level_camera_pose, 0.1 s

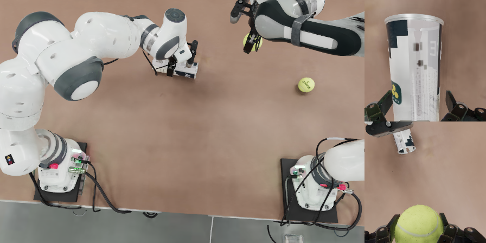R 267 782 562, 3 100 2, 45 -3 89, 66. L -29 1035 607, -4 100 2, -20 1 -98, 85. Camera 1071, 1 95 31, 100 -1 0
R567695390503600502545497589066 L493759402496600502480501402085

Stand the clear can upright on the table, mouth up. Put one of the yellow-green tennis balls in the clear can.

R567696390503600502545497589027 L495760403499600500481500402085
